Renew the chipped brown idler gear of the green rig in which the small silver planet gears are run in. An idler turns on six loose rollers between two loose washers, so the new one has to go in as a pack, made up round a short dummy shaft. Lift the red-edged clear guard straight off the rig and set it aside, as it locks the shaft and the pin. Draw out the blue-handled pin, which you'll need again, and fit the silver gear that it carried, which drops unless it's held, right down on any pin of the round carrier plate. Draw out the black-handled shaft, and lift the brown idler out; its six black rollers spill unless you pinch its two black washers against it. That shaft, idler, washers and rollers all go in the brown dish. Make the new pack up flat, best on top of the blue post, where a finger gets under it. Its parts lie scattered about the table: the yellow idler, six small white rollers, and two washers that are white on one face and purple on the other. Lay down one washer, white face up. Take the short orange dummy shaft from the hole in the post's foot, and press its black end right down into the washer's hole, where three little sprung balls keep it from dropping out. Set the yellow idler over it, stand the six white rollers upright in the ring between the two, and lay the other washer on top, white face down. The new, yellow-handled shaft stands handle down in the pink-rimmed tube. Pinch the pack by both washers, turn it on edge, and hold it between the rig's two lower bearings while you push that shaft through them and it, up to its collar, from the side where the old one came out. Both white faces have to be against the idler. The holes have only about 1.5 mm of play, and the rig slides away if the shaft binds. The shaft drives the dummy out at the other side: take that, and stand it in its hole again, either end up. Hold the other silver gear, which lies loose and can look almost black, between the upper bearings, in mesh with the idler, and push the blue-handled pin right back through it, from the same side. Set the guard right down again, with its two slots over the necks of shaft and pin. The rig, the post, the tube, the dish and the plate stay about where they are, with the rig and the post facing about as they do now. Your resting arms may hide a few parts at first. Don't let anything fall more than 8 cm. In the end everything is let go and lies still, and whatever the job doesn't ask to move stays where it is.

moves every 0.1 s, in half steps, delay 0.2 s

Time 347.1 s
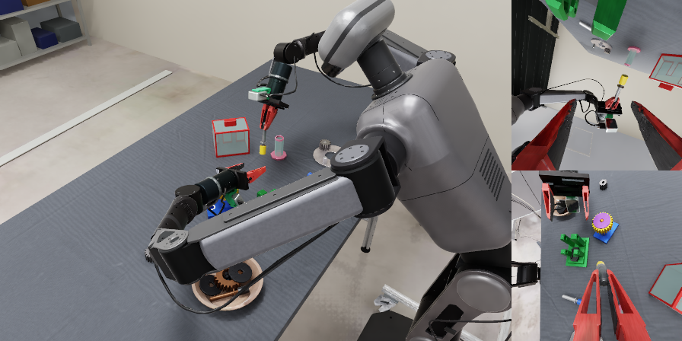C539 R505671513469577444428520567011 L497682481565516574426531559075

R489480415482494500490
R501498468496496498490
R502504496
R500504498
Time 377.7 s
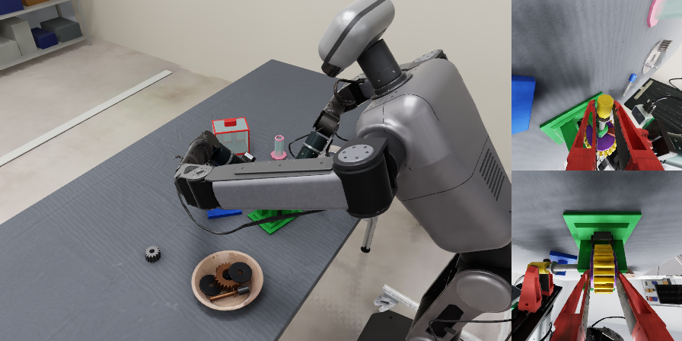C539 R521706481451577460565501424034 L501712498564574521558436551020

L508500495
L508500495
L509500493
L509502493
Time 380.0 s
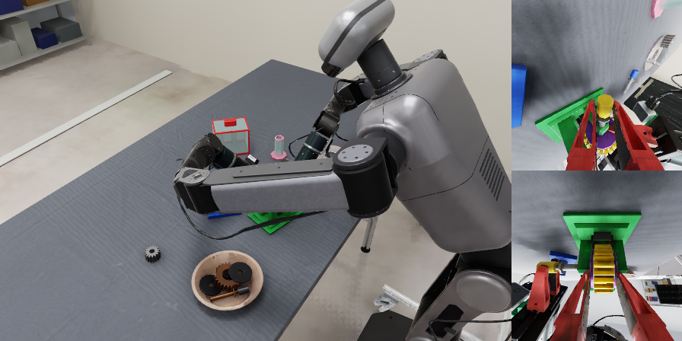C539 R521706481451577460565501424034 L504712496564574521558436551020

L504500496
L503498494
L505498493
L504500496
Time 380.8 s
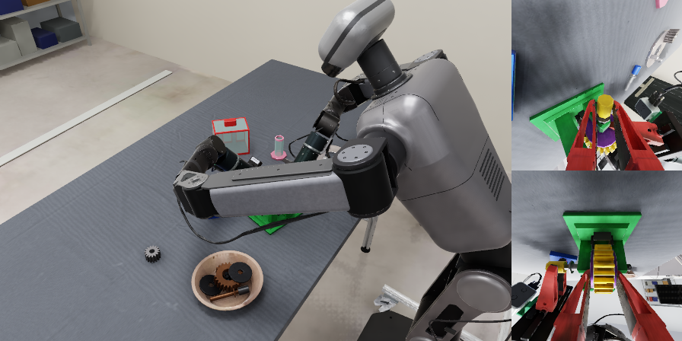C539 R521706481451577460565501424034 L506712493564574520557436551020

L500500498
L502500498
R500500500498498500514 L502500498
R502500500498498500513 L502500498
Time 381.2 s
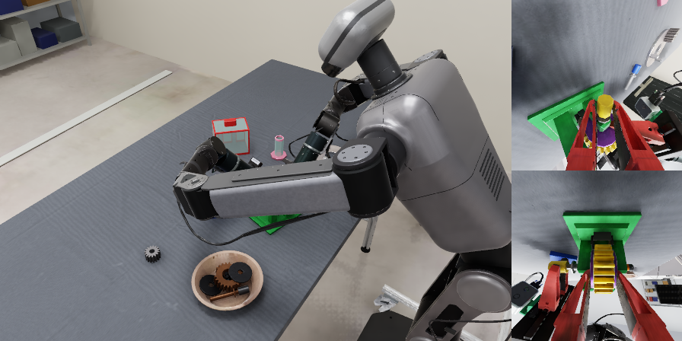C539 R521706481451577460565501424034 L507712492565573520557436552020

R500500502500500498511 L502500498
R501508514504504496500 L502500498
R499506512 L504500496
R499506508 L506500495
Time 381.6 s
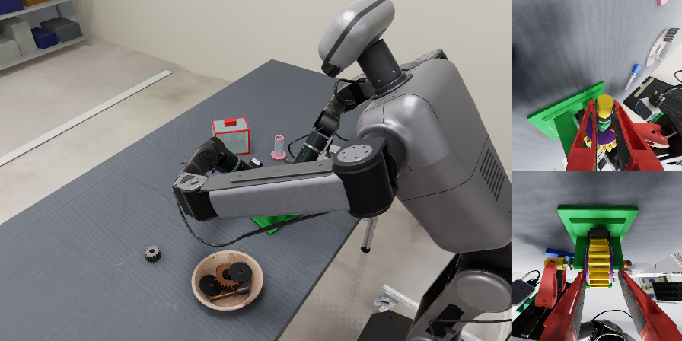C539 R521705479451576457566500425046 L507712492565573521557436551020

R499506508 L508500495
R501504506 L506500495
R500502504 L505502493
L507502493
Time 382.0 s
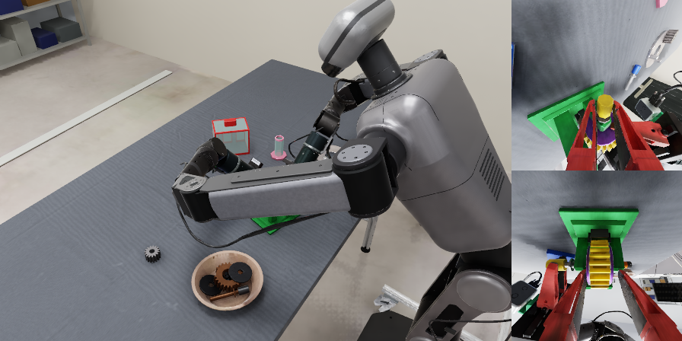C539 R521706480451576458566501425046 L507712492564574522556435551020

L507502493
L507502493
L507502493
L507502493
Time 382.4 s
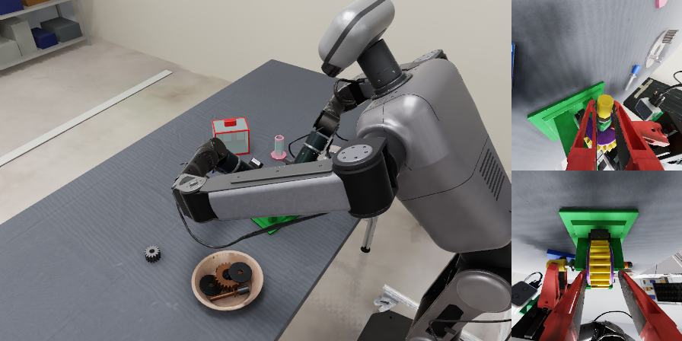C539 R521706480451576458566500425046 L507712492564574522556435551020

L506502495
L506502495
L506502495
L504502496
L504502496
L504502498
L504502498
L504502498
L504500498
L504500498
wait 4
L504500498
L506500495
L507500493498502500490
L507500493
L507500493
L509500493498504498490
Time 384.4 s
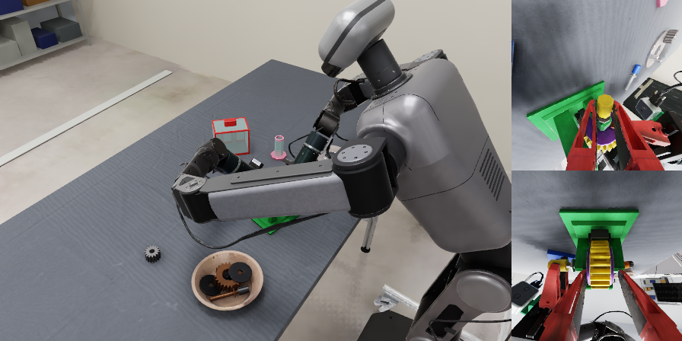C539 R521706480451576458566500425046 L507712492564574522557436552020

L511502491
L509500491
L509500493
L509500493
L509500491
L509500493
L509502493
L509500493
L509500493
L509502493
L509500493
L509502493
L509500493
L509500493
L506500495
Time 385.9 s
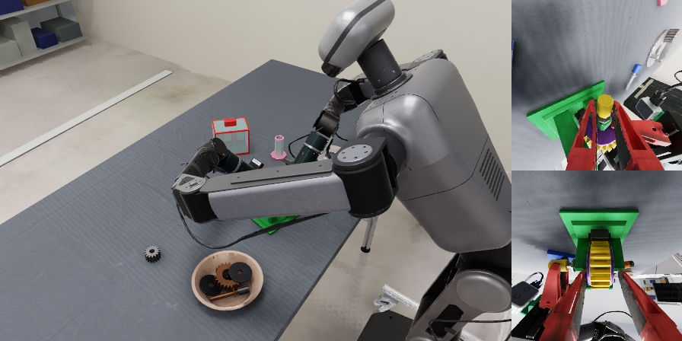C539 R521706480451576458566500425046 L508712491564574521557436552020

L506500495
L506500495
L506500495
L506500495
L506500495
L506500495
L506500495
L506500495
L506500495
L506500495498502498521
L506500495498502498521
L500502502502500500516
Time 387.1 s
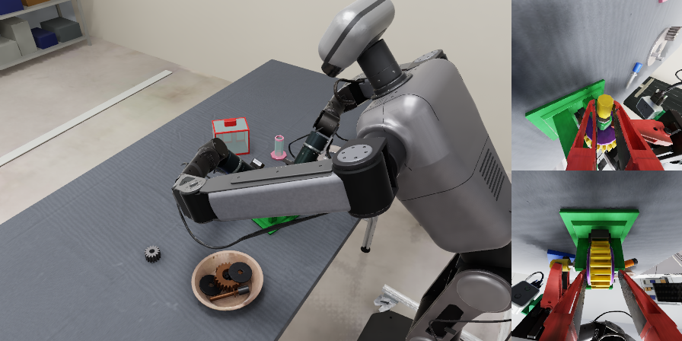C539 R521706480451576458566500425046 L508712491565574520557436552021

L480494520509494505500
L478492518507494505500
L483494510
L489496507
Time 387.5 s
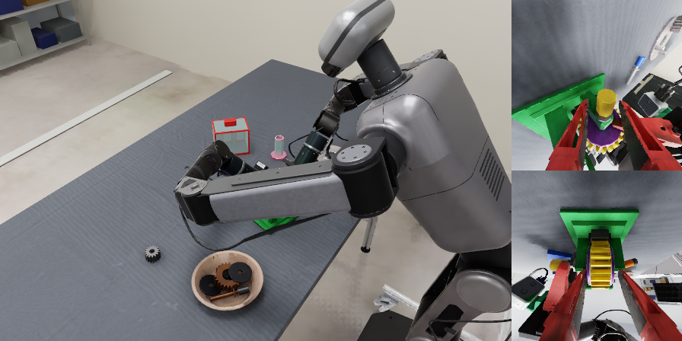C539 R521706480451576458566500425046 L511713489567572518556435552039

L492500503
L494500501
hold
hold
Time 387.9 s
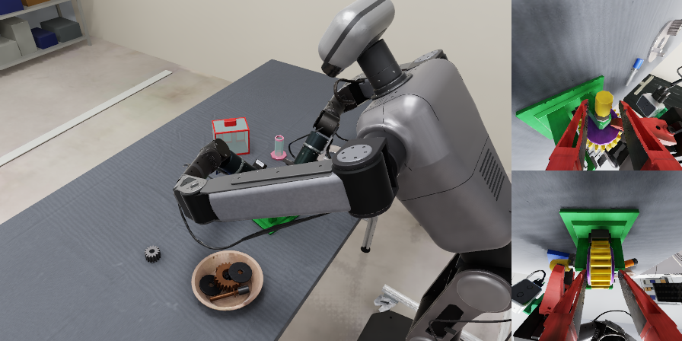C539 R521706480451576458566500425046 L510712490566573519557435551039

R504492504500500500509 L490492499500500500518
R509484509500500500509 L484484498500500502518
R511480511500500500505 L478478498500500502510
R511478511 L479476496
R513476511 L483476496
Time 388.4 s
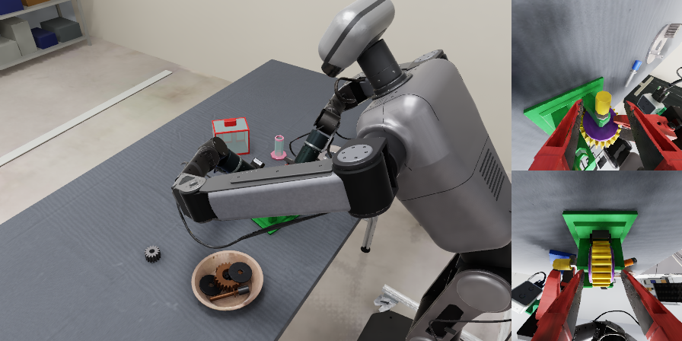C539 R522704481451577458565500424054 L507710490565573520557436551057

R510474515 L488476501
R506474515 L495476507
R502474518 L499474512
R501472514 L502472516
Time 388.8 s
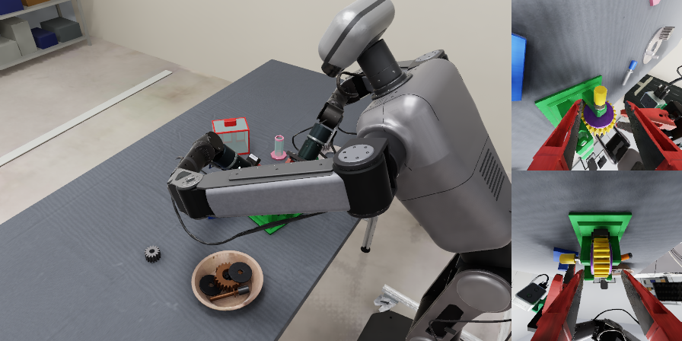C539 R524700484451577458565500424054 L505706490565574520557436551057

R502472516 L504472520
R502472516 L508472519
R501478512 L508478515
R501486506 L507486507
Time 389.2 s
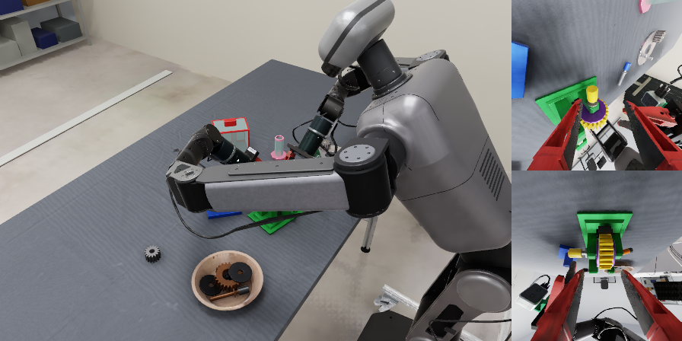C539 R524695487451577458565500424054 L504701494564574520557436551057

R502492498 L504494504
R502496496 L504498500
R502496496 L506498499
R500496496 L506498499
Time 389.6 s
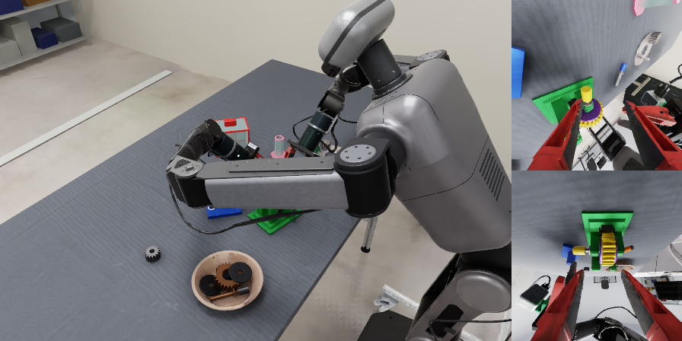C539 R524694488451577459565500424054 L504700495565574520557436551057

R500496496 L506498499
R500496496 L504500500
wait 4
L498500496504502502500
L493498489513510509500
L484498478524520518500
L468494465535528526500
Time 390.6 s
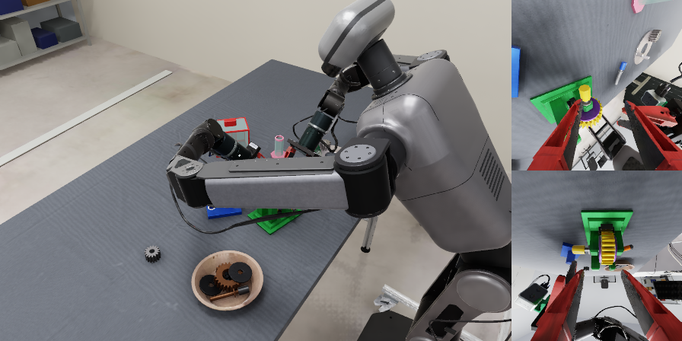C539 R524694488451577458565500424054 L506699494565574520559435549057

L461488456544534534500
L458480448549542541500
L462470442553548545500
L469460439557550546500
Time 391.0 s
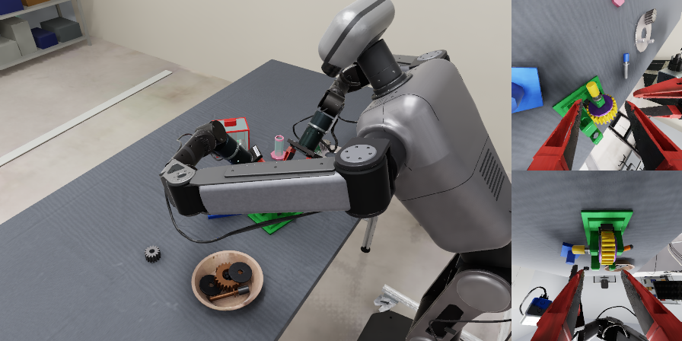C539 R524694488451577458565500424054 L502697487553580527582443508057

L477454438559552548500
L487448437557552548500
L497444438553550549500
L508442443549546545500
